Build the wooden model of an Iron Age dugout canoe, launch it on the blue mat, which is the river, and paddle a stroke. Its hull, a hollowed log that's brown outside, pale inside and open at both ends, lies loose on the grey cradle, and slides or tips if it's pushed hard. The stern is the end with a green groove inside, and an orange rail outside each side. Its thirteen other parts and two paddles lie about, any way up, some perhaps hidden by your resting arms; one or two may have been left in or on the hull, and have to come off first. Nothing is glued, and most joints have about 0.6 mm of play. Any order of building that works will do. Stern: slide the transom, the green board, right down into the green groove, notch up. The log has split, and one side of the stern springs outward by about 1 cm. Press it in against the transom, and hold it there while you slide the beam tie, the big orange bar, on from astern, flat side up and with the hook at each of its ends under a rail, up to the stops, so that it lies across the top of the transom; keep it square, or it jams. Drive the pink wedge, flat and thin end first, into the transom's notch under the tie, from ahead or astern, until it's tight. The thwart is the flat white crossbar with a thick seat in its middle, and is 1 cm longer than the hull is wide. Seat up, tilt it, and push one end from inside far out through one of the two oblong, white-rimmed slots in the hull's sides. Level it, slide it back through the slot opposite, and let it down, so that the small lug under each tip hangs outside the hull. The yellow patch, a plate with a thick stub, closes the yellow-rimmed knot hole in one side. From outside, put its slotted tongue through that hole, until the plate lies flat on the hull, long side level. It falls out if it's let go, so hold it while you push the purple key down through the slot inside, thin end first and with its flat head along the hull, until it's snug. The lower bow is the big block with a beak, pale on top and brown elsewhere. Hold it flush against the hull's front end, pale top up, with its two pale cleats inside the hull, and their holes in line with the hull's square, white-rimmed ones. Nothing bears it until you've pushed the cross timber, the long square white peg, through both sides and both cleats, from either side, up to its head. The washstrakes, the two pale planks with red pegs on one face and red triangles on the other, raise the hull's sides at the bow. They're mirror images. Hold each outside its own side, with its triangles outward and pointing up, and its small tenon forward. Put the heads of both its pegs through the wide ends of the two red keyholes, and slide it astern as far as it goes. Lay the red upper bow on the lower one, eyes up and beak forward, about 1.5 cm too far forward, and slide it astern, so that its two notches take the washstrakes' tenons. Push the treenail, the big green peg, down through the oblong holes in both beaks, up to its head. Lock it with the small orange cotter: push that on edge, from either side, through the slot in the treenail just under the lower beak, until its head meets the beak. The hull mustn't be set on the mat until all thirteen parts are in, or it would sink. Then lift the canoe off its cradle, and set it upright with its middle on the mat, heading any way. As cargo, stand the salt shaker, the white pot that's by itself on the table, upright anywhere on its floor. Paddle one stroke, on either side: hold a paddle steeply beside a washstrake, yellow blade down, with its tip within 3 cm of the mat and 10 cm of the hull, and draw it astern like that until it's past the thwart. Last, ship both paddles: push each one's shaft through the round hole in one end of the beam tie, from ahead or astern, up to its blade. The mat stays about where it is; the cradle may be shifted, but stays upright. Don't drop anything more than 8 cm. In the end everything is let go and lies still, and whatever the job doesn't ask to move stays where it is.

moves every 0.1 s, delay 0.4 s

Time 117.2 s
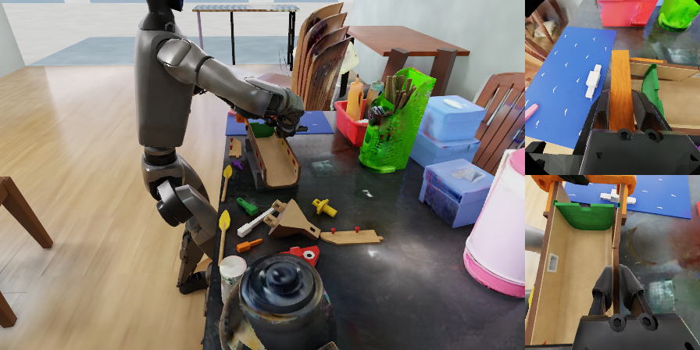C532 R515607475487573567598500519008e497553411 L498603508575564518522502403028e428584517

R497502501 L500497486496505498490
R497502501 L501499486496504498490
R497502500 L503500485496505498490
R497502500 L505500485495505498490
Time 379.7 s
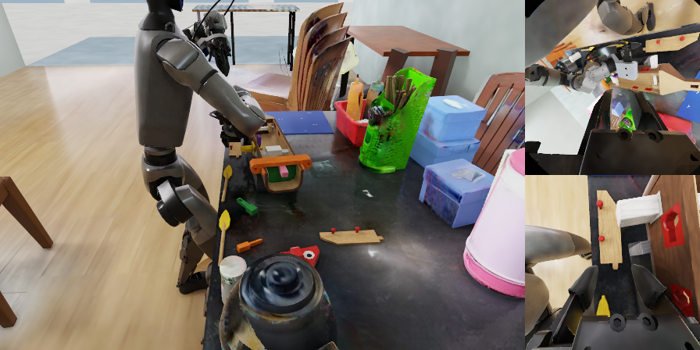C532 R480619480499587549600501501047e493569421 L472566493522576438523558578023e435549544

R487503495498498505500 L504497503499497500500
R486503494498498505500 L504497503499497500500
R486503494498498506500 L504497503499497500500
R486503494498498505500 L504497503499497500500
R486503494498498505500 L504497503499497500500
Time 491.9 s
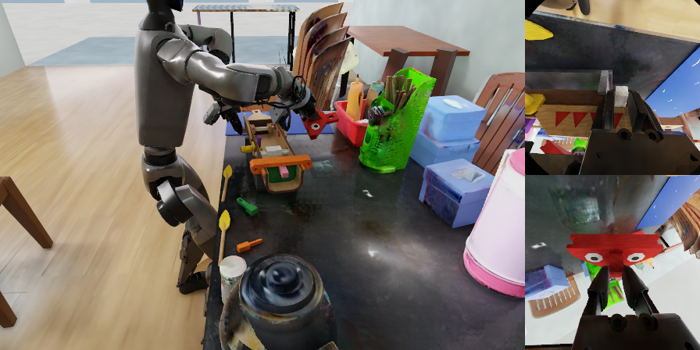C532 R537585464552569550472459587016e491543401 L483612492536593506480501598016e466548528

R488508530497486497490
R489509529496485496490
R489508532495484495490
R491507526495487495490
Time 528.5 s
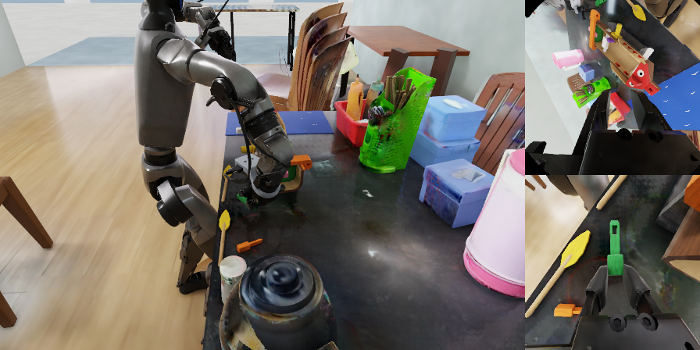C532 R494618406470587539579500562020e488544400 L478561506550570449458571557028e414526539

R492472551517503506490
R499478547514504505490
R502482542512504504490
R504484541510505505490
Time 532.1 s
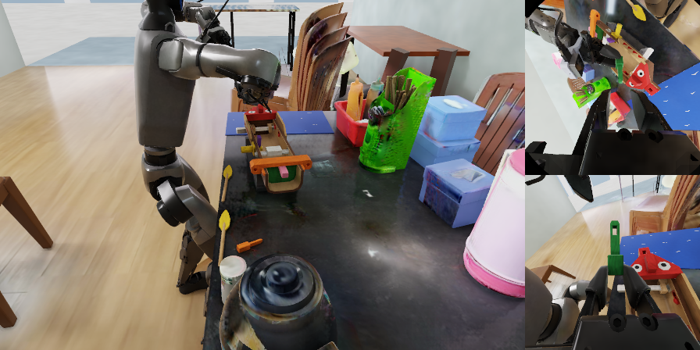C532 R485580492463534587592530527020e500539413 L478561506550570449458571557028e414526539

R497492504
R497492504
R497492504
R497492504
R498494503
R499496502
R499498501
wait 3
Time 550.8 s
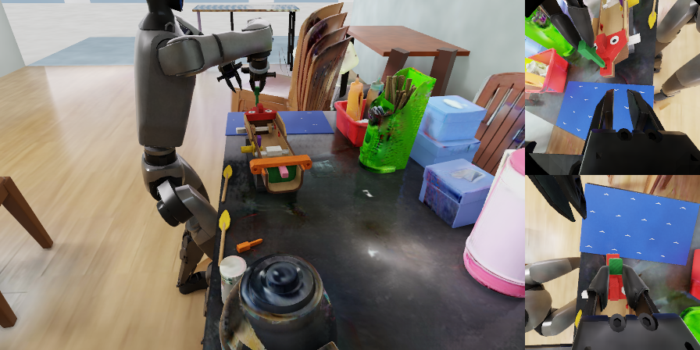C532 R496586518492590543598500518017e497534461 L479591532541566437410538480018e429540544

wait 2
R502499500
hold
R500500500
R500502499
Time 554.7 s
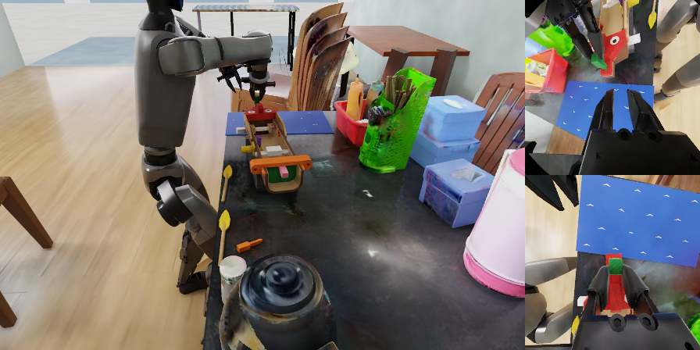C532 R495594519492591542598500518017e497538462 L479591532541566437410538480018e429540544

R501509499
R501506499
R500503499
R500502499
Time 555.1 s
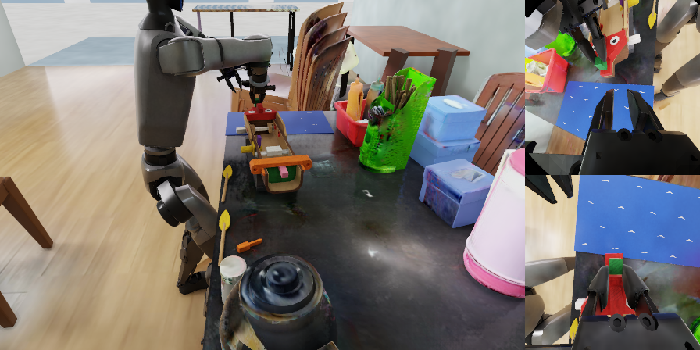C532 R495597519492591542598500518017e497540462 L479591532541566437410538480018e429540544

R500502499
R500502499
R500502499
R500502499
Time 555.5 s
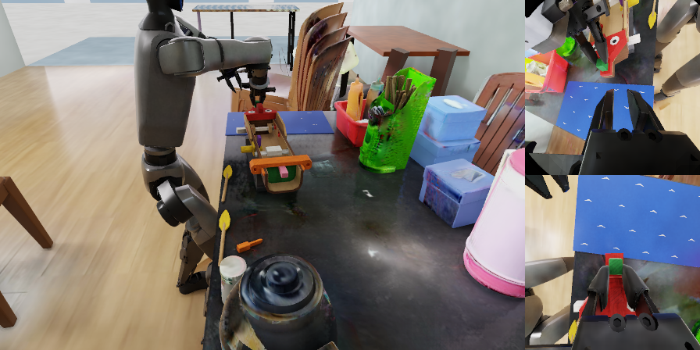C532 R496599519492591542598500518017e497541462 L479591532541566437410538480018e429540544

R500502499
R500502499
R500502499
R500502499
R500501499
R500501499
R499499501500500501490
R497496503501499501490
R497496503501499501514
R498496503501499501514
R498497503502499501512
R497496504
R497496504
R498495504
R498495504
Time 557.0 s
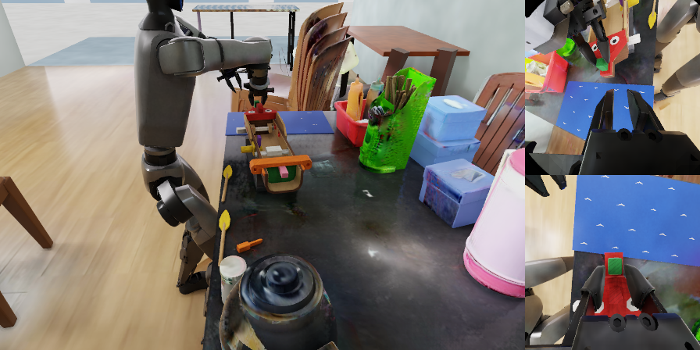C532 R496599518492591541598500518028e497541462 L479591532541566437410538480018e429540544

R498487499
R499478495
R497470492
R494468492502499502500
R496474481498499506500 L499500495499503495500
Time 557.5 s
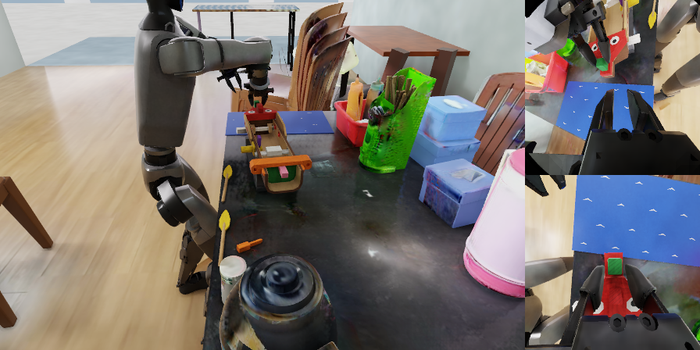C532 R496599518493591541598500518030e497541461 L479591532541566437410538480018e429540544

R498481471495500509500 L498501490499506491500
R499485465493500511500 L496502486498509488500
R499488464494501512500 L497501484498509487500
R499489463495502511500 L498500484497508487500
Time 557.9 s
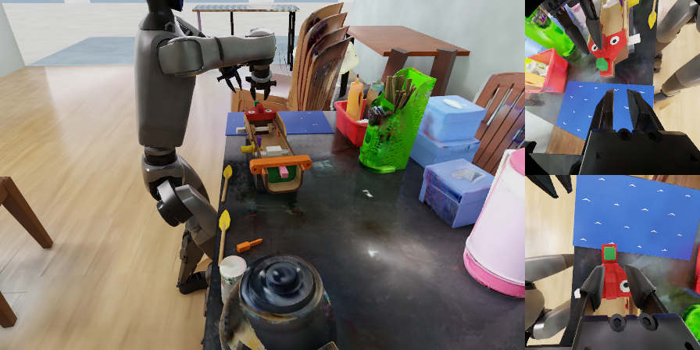C532 R498592514494591541599499517030e500537457 L479591532542565437410538480018e429540544

R502491462496503511500 L498500483497508487500
R500493462496503510500 L498499483496507487514
R501495462497504509500 L498499483495506487514
R501495462497505508500 L498498483494505487509
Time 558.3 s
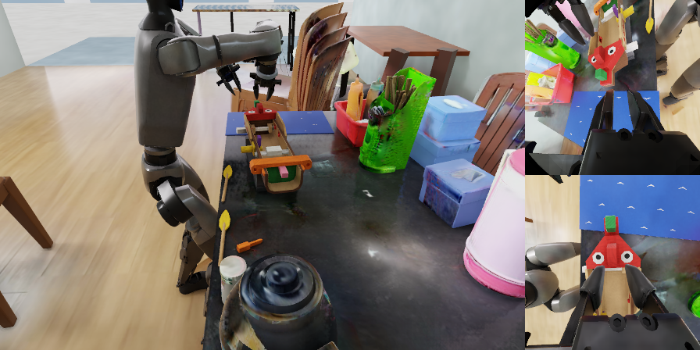C532 R501588501486593533599510514030e503533448 L478591528544558431414550487018e430542544

R501496462497506508500 L500497484494504486500
R500497462497506507500 L500496486495503486500
R500498462498506507500 L501496487495502485500
R499499462498507506500 L501495489495500485500
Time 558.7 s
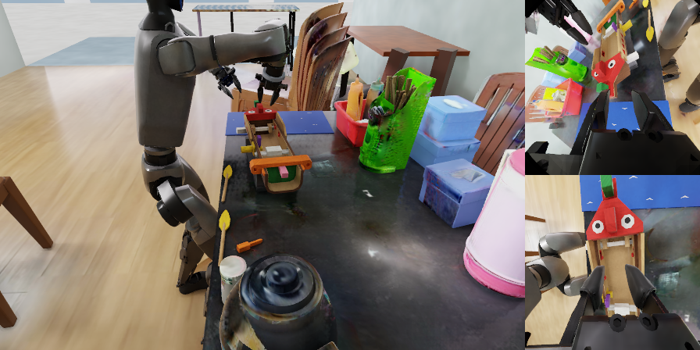C532 R503586486479593529598521506030e504531437 L478591522547547425422562489031e430545544

R499500462498508505500 L501495491496499485500
R498500463498508505500 L502494493497498485500
R498501462497509504500 L503495495499497484500
R497502462497509504500 L502495497500496484500
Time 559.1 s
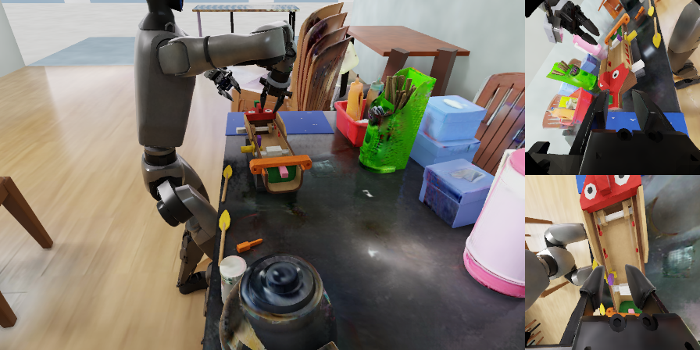C532 R504586473475593526596527496030e503530427 L478591518552535422432572487032e429549544

R497503462497510504500 L501495499501496484500
R497504462496511503500 L500496499502496484500
R498505462496511502500 L499497499503496484500e487509496
R497505463496511502500 L499497499503496484500e486508496
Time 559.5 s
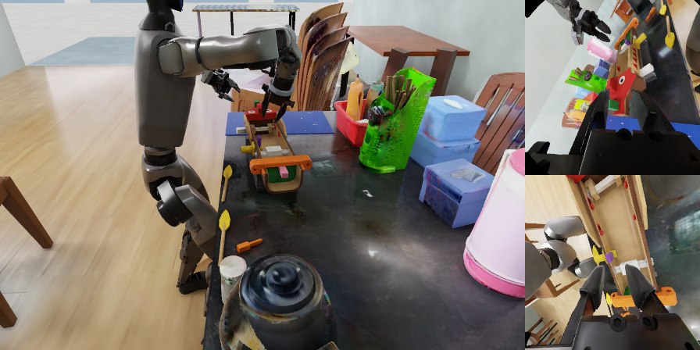C532 R505587457474593525593531481030e499529415 L478589515560520423447583480032e426553543

R498506463495512502500 L499496499504496483500
R499507463494512501500 L498496498505496483500
R500508466494512501500 L495498497505497485500
R501509465493512501500 L494497496505497484500
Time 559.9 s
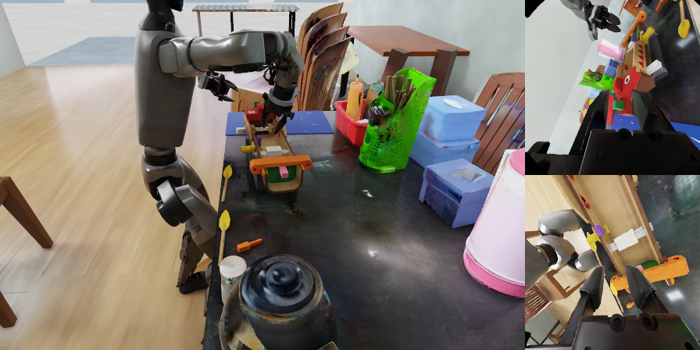C532 R505588442475594523588532465030e493528406 L478589515567510427463591479032e422555542

R502511464493512500500 L493497496505496484500
R503511465493511500500 L493498495504496485500
R503513466493511500500 L492497495505496485500
R503515465492510500500 L491497494505496485500
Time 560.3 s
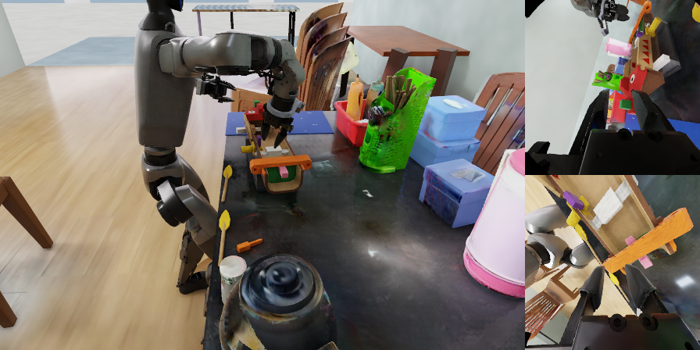C532 R505591429478596519581529449030e487528400 L477588515572501431482597482032e417557540

R503516465491511500500 L490497494505496485500
R502518465491510500500 L490496494504496485500
R501520465491510500500 L489496495505495486500
R499522465491510500500 L488496495505494486500
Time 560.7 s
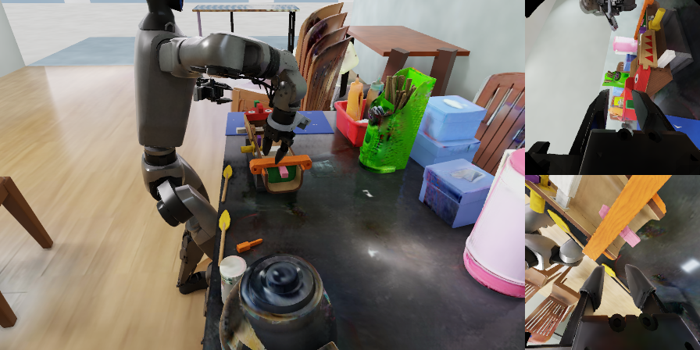C532 R506595416480597512574523436030e485529398 L474588514576492435499599487032e413558539

R496523467492510501500 L487496495505493487500
R493525469493510501500 L487496495505493487500
R493524472493509501500 L487495496505494488500
R495517482496507501500 L491496496504496491500
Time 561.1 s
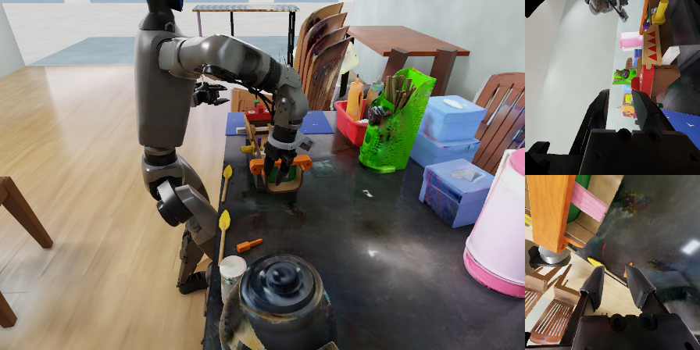C532 R506602403481598501565513426030e485530398 L471587513578483440516598493032e409559537

R494513486497506501500 L491497497503497493500
R492512486497506501500 L491498496502497495500
R490513486497506501500 L491498496502496495500
R492511489498505501500 L492498496502497496500
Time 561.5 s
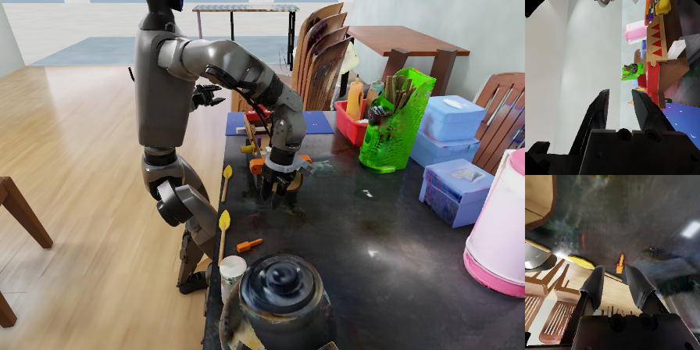C532 R505610392479597492558506419030e487534399 L468586512580475445530595501032e405560534

R493508491499504501500 L493498497502498497500
R494507493499504501500 L494499497501499498500
R494506493499504500500 L494499496501499498500e492502493
R494506493499504500500 L494499496500499498500e492503493
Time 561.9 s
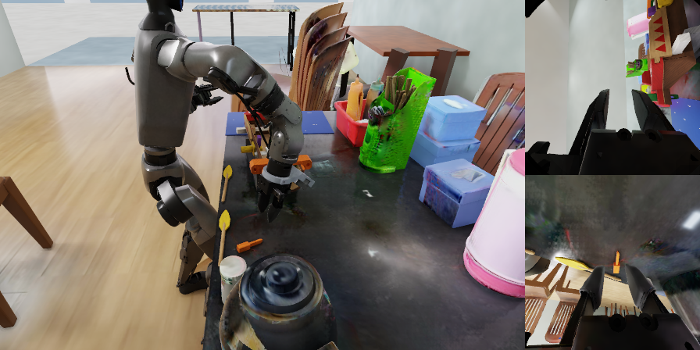C532 R502614387478597489554502416030e488536399 L466585512581471449537593506032e403560532

R494505493499503501500 L494499496501499498500
R494505493499503501500 L494499496
R495504495 L495499496
R496502497 L496500496
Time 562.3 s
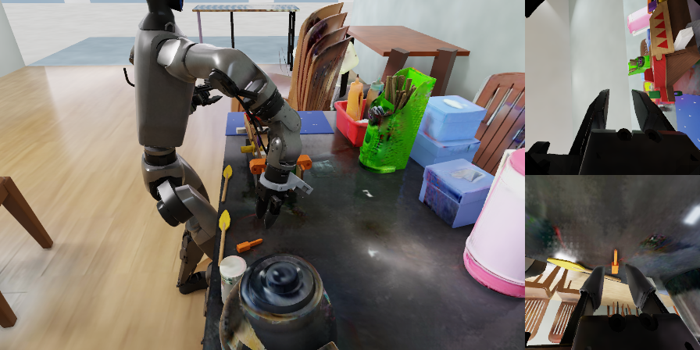C532 R501616385477597487552501414030e489537400 L465585512581470450540591509032e401561531

R497501498 L496500496
R496500498 L496500496
R496500498 L497500496
R496500498 L497500496
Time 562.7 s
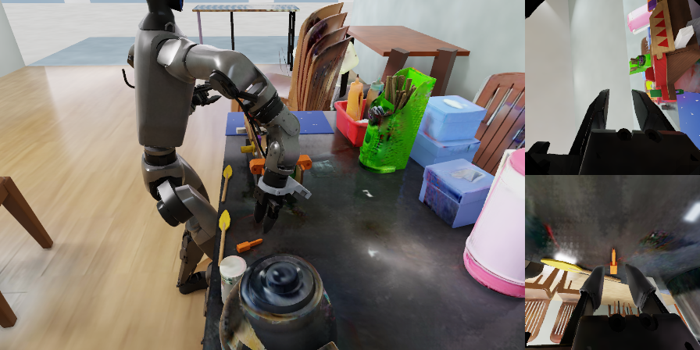C532 R500618384477596486550500414030e489538400 L464585512581469451541590511032e400561530

R496501499 L496500496
R496500498 L496500496
R496500498 L496500496
R496500499 L497500496
R496500498 L497501496
R496500499 L497501497
R496500498 L498501497
R496500498 L498501497
R496500498 L498501497
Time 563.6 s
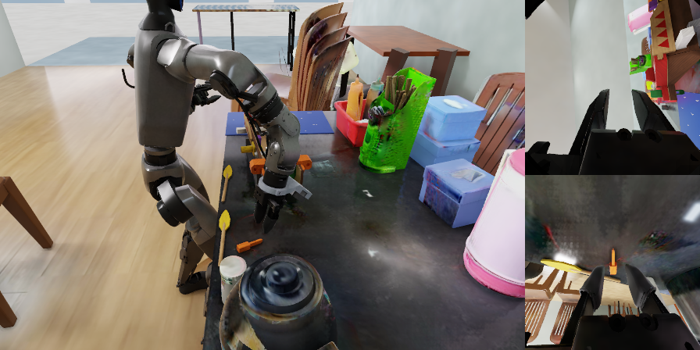C532 R501618384477596486550499414030e489539400 L464584512581469451541590511032e400561530

R496500498 L498501497
R496500498 L498501497
R497500499 L498501497
R497500499 L498501497
R497500498 L498501498
R497500499
R497500499
R497500498
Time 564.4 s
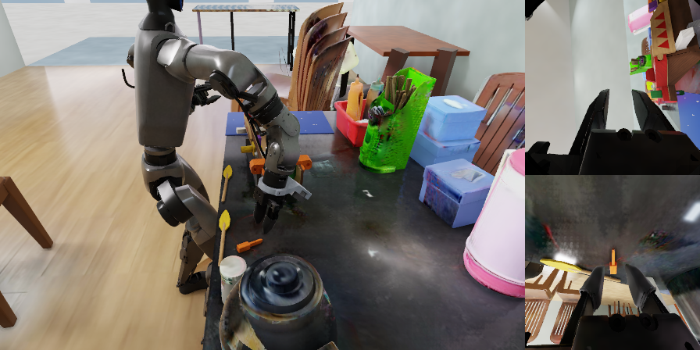C532 R500618383477596486550500414030e489539400 L464584512581469451541590511032e400561530

R497500499
R497500499
R493507496500500500500
R490512494499499500500
R491512495
R495511498
R496511498
R496511497
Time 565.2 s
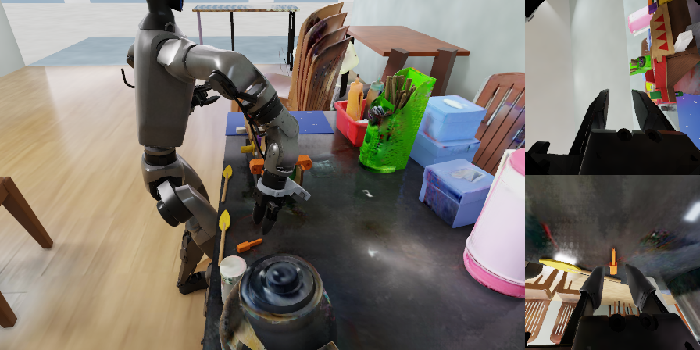C532 R499619383477596486550499414030e489539400 L463585511581469451541591510032e400561530

R496509496
R497505497
R497505497
R497506497
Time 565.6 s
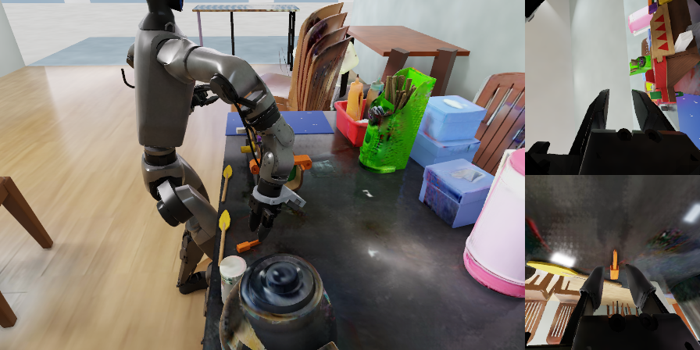C532 R498623382477596485552499414030e489541400 L463585511581469451541591510032e400561530

R496506497
R497504497
R497503497
R497502497
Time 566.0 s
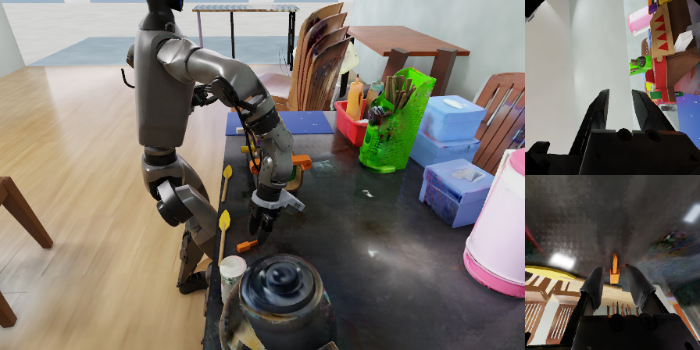C532 R497626382477596485552499414030e490543400 L463585511581469451541591510032e400561530

R497501497
R497500497
R496500497
R496500498500501501471
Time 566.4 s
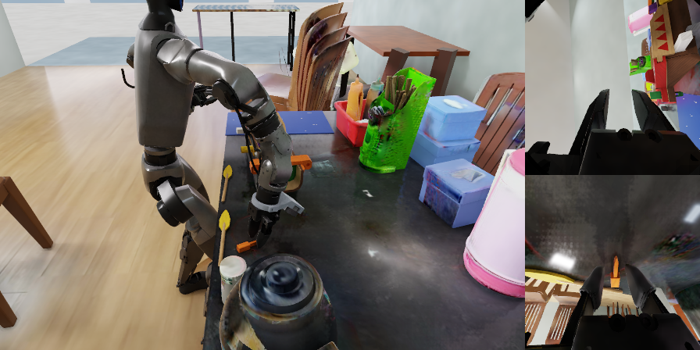C532 R497627382477596486552499414030e490544401 L463585511581469451541591510032e400561530

R496500497500501501471
R496500497500501501484
R496500497
R496500497
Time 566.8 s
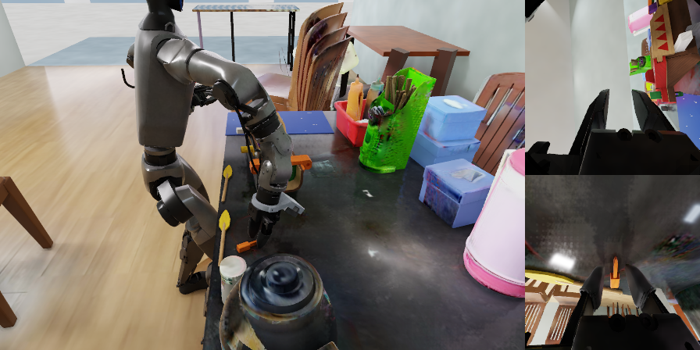C532 R497627382478596486552499414024e490545401 L463585511581469451541591510032e400561530

R497500497
R497500497
R497500497
R497500498
R497500498
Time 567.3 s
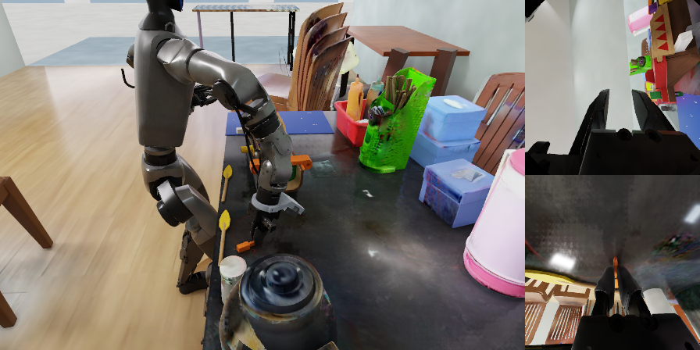C532 R497627382478596486551499414005e490545401 L463585511581469451541591510032e400561530

R498500499
R498500499
R498500499
R498500499
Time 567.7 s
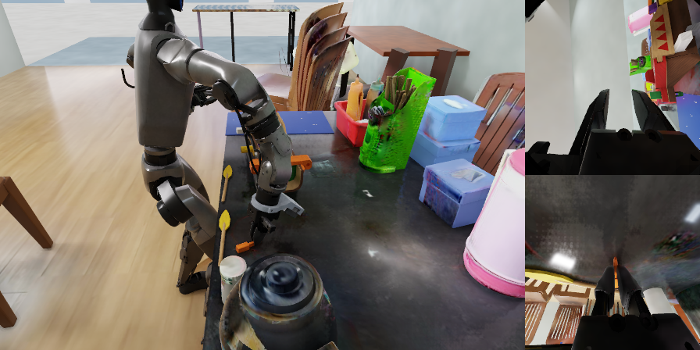C532 R497627381477596486551500414005e490544400 L463585511581469451541591510032e400561530

R498500499
R498500499
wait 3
R499487499
R499475499
R501466509506499500497
R503466518511496501497
R504472520512496501497
R503474525513494502497
R502473529514493503497
R502473529513493503497
